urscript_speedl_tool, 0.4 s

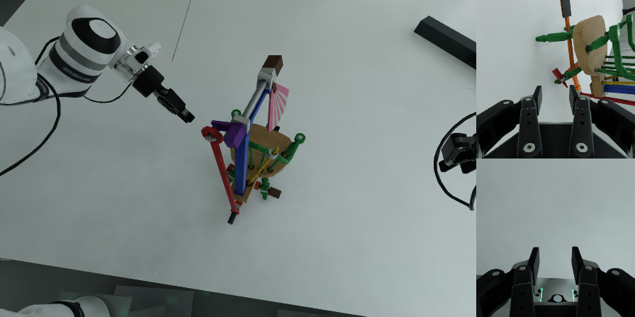R 424 446 210, 0 100 0, 100 0 -9, 39. L -137 603 432, 68 61 -40, 39 -77 -51, 40. Camera 756, 1 89 45, 100 -1 0

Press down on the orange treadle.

speedl(in_tool([0.000, 0.000, 0.000, 0.00, 0.00, 0.00]), a=5) # right
rq_move(140) # right
speedl(in_tool([-0.041, 0.031, 0.076, 0.00, 0.35, 0.58]), a=5) # left
rq_move(156) # left
